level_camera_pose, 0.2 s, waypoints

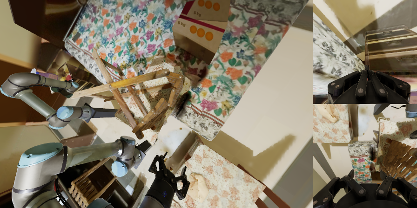R -44 454 -191, 25 88 40, -82 -3 58, 87. L -1485 1005 479, -24 75 61, -93 0 -37, 0. Camera 1458, -27 96 10, 96 27 0
R489614202525588540418497558087 L129751370476575561407500463000

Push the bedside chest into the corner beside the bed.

L129750371475575562407500463000
